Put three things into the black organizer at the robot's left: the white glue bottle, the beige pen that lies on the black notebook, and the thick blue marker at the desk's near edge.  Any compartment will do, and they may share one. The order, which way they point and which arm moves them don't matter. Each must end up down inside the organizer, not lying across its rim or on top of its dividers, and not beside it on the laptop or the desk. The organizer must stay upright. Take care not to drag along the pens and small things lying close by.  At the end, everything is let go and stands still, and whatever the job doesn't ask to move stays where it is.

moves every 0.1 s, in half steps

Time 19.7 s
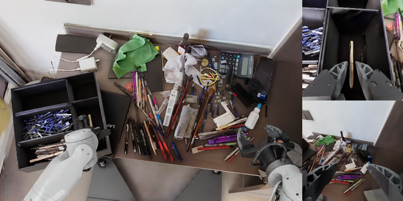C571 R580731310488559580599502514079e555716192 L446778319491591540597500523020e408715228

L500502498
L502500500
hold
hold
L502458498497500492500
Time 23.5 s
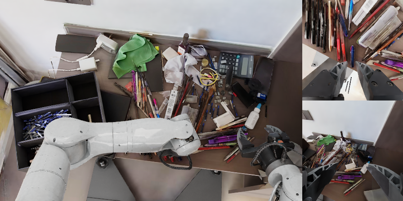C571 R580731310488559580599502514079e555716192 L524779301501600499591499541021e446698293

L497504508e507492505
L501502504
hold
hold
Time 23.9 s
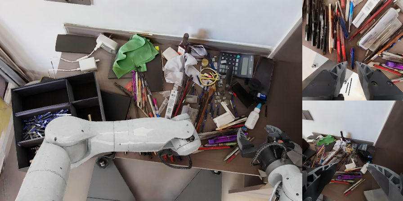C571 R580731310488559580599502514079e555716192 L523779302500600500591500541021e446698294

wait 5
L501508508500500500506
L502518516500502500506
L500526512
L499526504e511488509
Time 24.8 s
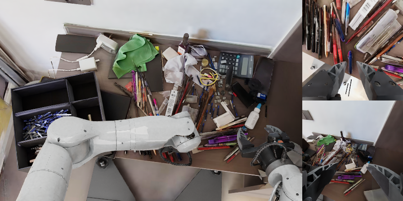C571 R580731310488559580599502514079e555716192 L524782304501600500592499540026e448698294

L498522498e511484511
L497510506
L498510502
L500510498
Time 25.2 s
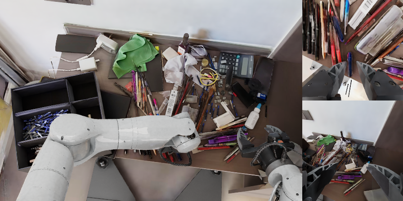C571 R580731310488559580599502514079e555716192 L524785305501600500592499540026e449696295

L498512496
L497514494e507490507
L498514496e509488509
L497510504
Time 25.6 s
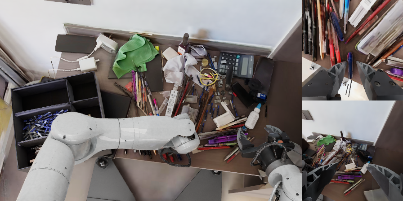C571 R580731310488559580599502514079e555716192 L524787304501600500592499539026e450695296

L498506500
hold
hold
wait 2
L500502498500500502474
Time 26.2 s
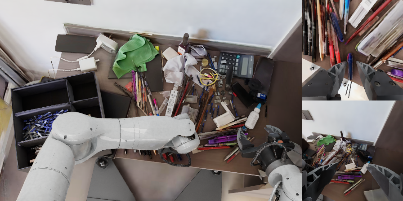C571 R580731310488559580599502514079e555716192 L524788304500600500592500540020e450695296

L500502498500500502474
L498500500500500500486
L496500501500500500491
L496500501500500500491
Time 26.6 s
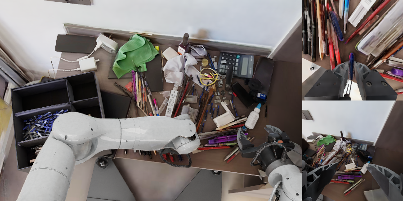C571 R580731310488559580599502514079e555716192 L524788304500600500592500539010e450695296

L498500502500500500492
L498476502
L498450502
L501420504
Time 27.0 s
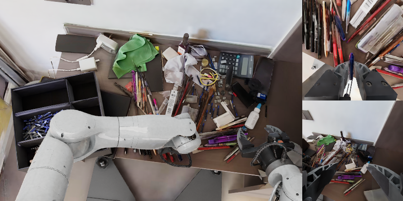C571 R580731310488559580599502514079e555716192 L524782303499600500592501539010e449692297

L501404506
L485394510503502496492e464438535
L467390512505506493492e444430536
L434406519507510495492
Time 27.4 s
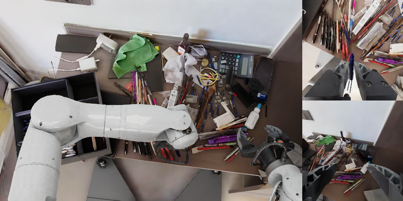C571 R580731310488559580599502514079e555716192 L520764304502600501593498538010e442683303

L415424515507510493491
L413452515505506495492
L425470512503504496491
L431480509503504496491
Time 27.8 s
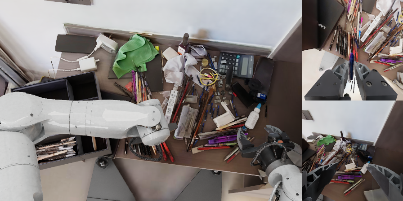C571 R580731310488559580599502514079e555716192 L502753307505600504594494533010e422675302

L455488508e450472490
L453494508502504498492e452472488
L437496510502504498491
L421498512502502500491
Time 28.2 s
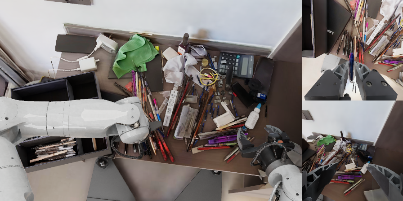C571 R580731310488559580599502514079e555716192 L491752308508600505595491530010e410671298

L450498506
L450500506502502498492
L439500510503504496491
L421500512504502498492
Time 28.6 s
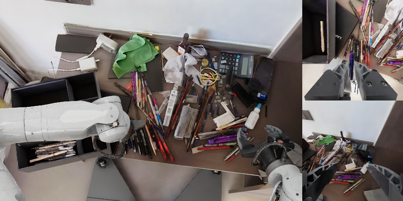C571 R580731310488559580599502514079e555716192 L481752310509599506595489528010e400668292

L450500506
L450500506502502500491
L439500508
L427500512502502498491
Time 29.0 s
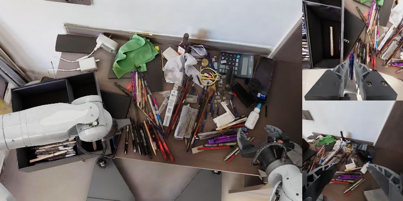C571 R580731310488559580599502514079e555716192 L468752311511599507596488526010e390665283

L451500508
L457500508
L462498505502502500491
L461498507
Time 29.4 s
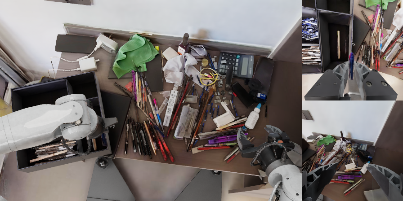C571 R580731310488559580599502514079e555716192 L460752313512599508596487525010e384663276

L470500504502502500492
L474500505
L480500503
L484498504
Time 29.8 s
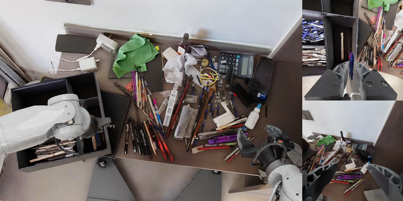C571 R580731310488559580599502514079e555716192 L455753313512599508596486524010e381662273

L486500504502500498491
L486500504
L484500502
L488500502
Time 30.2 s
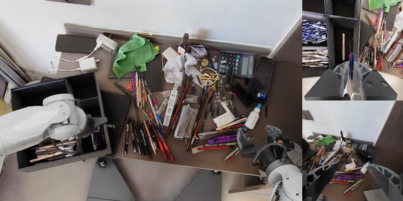C571 R580731310488559580599502514079e555716192 L453752314513599509596485524010e380661270

L488500502
L492500501
L494500503
hold
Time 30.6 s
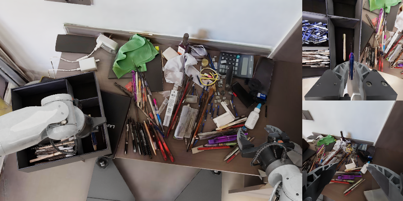C571 R580731310488559580599502514079e555716192 L452753314513599509596485524010e380662270

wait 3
L496526501498502500491
L494554501498504500491
L493570495494504501492
L495570493494504499491
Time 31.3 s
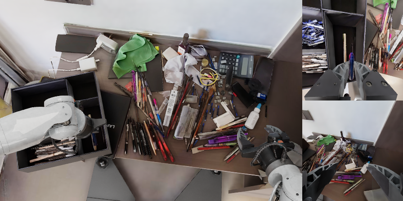C571 R580731310488559580599502514079e555716192 L451762315514599507596485521010e381664272

L498564496
L497556494496502501491
L499546494
L499528496
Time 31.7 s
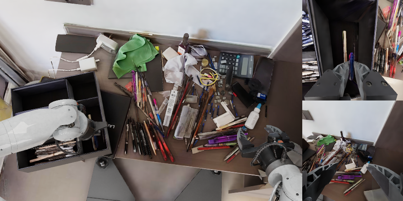C571 R580731310488559580599502514079e555716192 L451772314514599506597485520010e384667275

L499522494496500501491
L502522498
L501522496
L501520496
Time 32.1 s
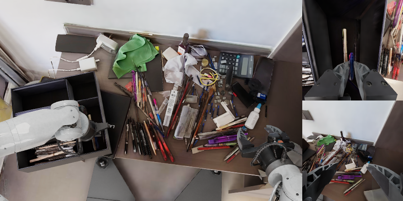C571 R580731310488559580599502514079e555716192 L451776314514599504597485521010e385669276

L500516498
L500514498498502500491
L500512498
L501512496
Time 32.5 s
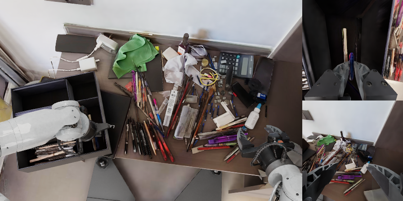C571 R580731310488559580599502514079e555716192 L451778314514599504597485520010e386669277

L501514496
L501510496
L500506498
hold
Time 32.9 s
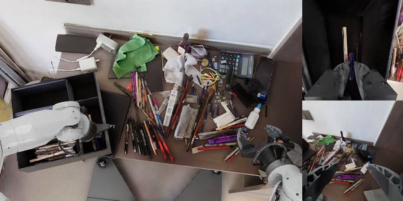C571 R580731310488559580599502514079e555716192 L451779314514599504597485520010e386670277

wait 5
L502500500500500500515
L502500500500500500514
L500500500500500500512
hold
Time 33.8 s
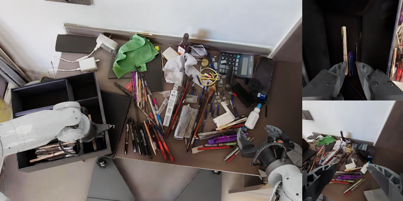C571 R580731310488559580599502514079e555716192 L451780314514599504597485520022e386670277

hold
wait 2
L500454500504500501500
L500408500510498501500
L505380507514498500500
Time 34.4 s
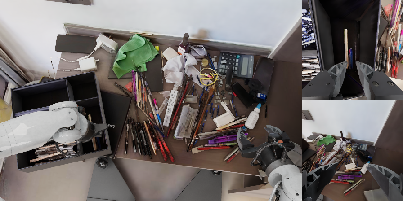C571 R580731310488559580599502514079e555716192 L450772313513599506597486520023e383667274

L503380508514498500500
L482388518518502500500
L459396527522506501500
L434414537523510503500
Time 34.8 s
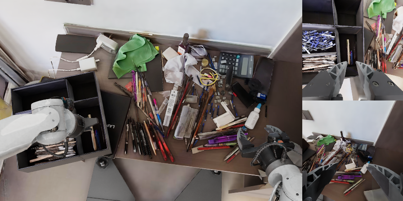C571 R580731310488559580599502514079e555716192 L444748316512598518598485515023e376659261

L423426542523512503500
L413434546523512503500
L415434543523512503500
L413434544523510503500
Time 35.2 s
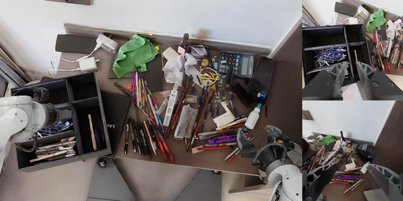C571 R580731310488559580599502514079e555716192 L428736324513594531599486503023e372655244

L411434544523510503500
L409436544523512503500
L409436544523512503500
L409434542523510503500
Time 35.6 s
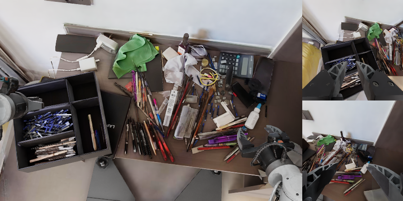C571 R580731310488559580599502514079e555716192 L410724333514588544599488491023e372654232

L409434542522510501500
L445460525512504500500
L477484509e501488496
L500496502e500488500
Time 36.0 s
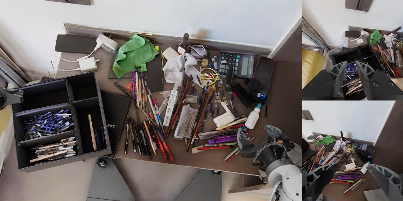C571 R580731310488559580599502514079e555716192 L401717337515585550599490487023e372653227

hold
hold
L502496502
L502496502
hold
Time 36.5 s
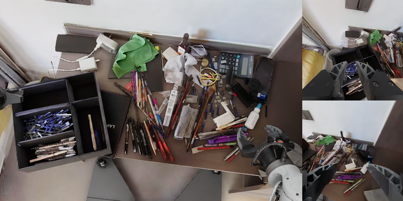C571 R580731310488559580599502514079e555716192 L401717337515585550599490487023e372652228

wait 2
R500500502e500500502
R503502510502502502500e503502506
R507506521502506504500e506504511
R508512533505508505500e510506517
R510514543505510507500e513508523
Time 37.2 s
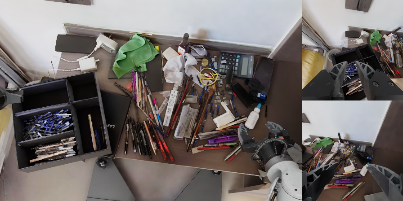C571 R582732315490556582600505508079e556717194 L401717337515585550599490487023e372652228

R510520549503512508500e516510528
R513524553503512508500e516510532
R513530555501514510500e519510536
R515538556499518510500e519510538
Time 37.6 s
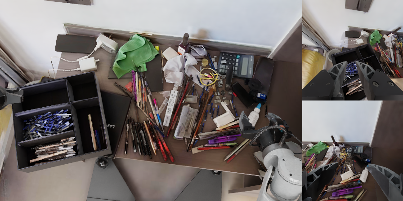C571 R586738325497554584599511497079e560719200 L401717337515585550599490487023e372652228

R515544556497518508500e519508540
R515552553493520509500e522506542
R516556546491520507500e522506544
R515562540487520506500e522504544
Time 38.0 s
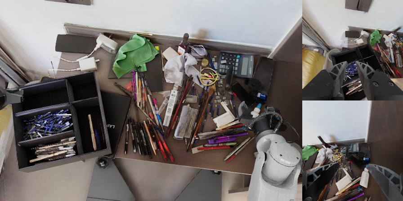C571 R590749335506559580597516481079e563720208 L401717337515585550599490487023e372652228

R516566532484522504500e522502544
R517568524482520502500e522500544
R518568516480518501500e520498542
R521564507480518499500e519498540
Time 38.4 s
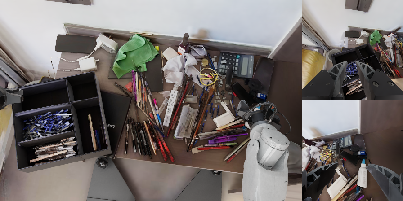C571 R594763338517569570592513464079e567720216 L401717337515585550599490487023e372652228

R518558502480518499500e519496536
R519554493477516497500e517496534
R519546491479514495500e516496530
R519538489483512494500e513496524
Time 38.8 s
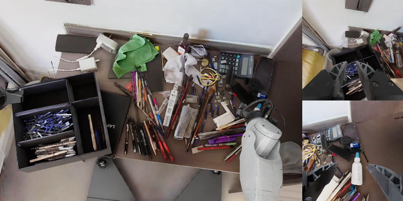C571 R598773336526578557588506453079e570719222 L401717337515585550599490487023e372652228

R515530490485510496500e511496519
R513520490490506497500e508496515
R507510495494502499500e505498509
R504504498e502498504
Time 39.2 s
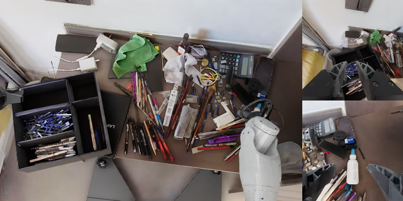C571 R600777334530581550585500448079e572719225 L401717337515585550599490487023e372652228

hold
hold
hold
hold
R504508501500500498472
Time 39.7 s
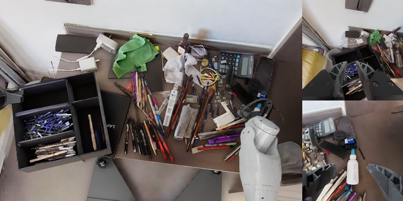C571 R600777334530582550585500448079e572719225 L401717337515585550599490487023e372652228

R506514503500500498472
R507516505500500500482
R507512505
R506510503e520490501
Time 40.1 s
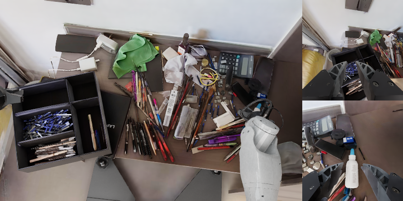C571 R601780335530582550585501448052e573718226 L401717337515585550599490487023e372652228

R504510501e522490501
R504510499
R500512502
R500510502
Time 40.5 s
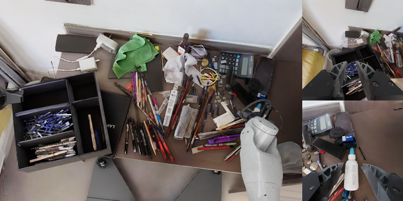C571 R602783335530582549585500448052e575717227 L401717337515585550599490487023e372652228

R502508502
R502506502
R500506500
R500506500e512494500
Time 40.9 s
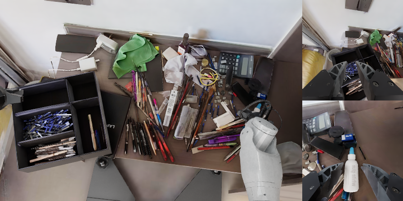C571 R602784335530582550585500448052e575717227 L401717337515585550599490487023e372652228

R500510500e514492500
R502510500
R500510502
R500508502
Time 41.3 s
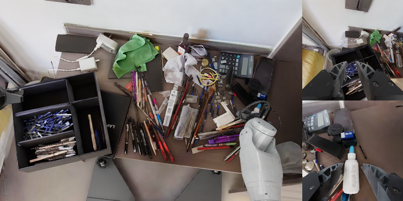C571 R602786335530582549585500448052e577716227 L401717337515585550599490487023e372652228

R500508500
R500504500
hold
hold
hold
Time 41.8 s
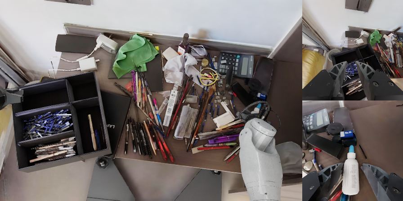C571 R602787335530582549585500448052e577716227 L401717337515585550599490487023e372652228

R500500502502500498460
R500500502500500498460
R498502498500500500460
R498502498500500502475
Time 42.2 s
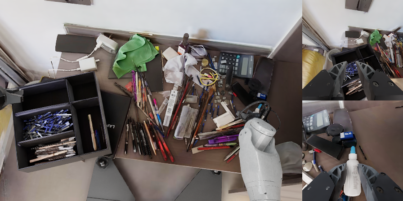C571 R602787336531581550585499448026e577716228 L401717337515585550599490487023e372652228

R498502498500500502475
R498502498498500500475
R498478498
R498452498
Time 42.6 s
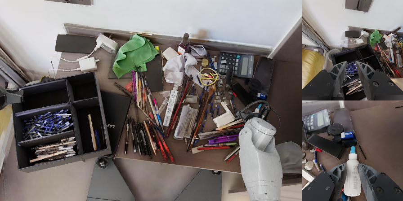C571 R602784335531582549586499448026e577716227 L401717337515585550599490487023e372652228

R500420502
R502404502
R478402505511492494490
R453410508519484489490e529482462
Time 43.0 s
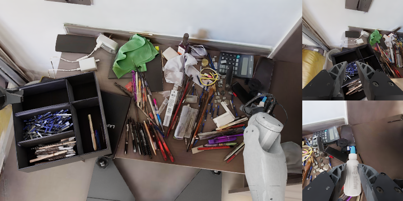C571 R599766336531578554587500451026e578715224 L401717337515585550599490487023e372652228

R438422502519480488490e537476459
R437422500518478486490
R436420500518478486490
R434422501519480488490
